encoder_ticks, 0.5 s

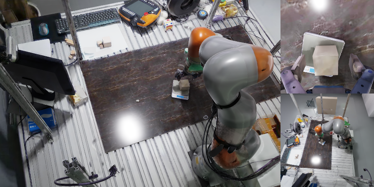R joints 13 32 -23 -103 15 49 -2, 492 -48 78, 0 -1 -100, -23 -97 0, 79. Camera -88 536 1349, 40 -20 -89, -32 -94 7
2192,2407,1785,881,2220,2606,2021,79

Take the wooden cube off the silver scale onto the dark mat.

2195,2404,1791,844,2226,2570,2015,78
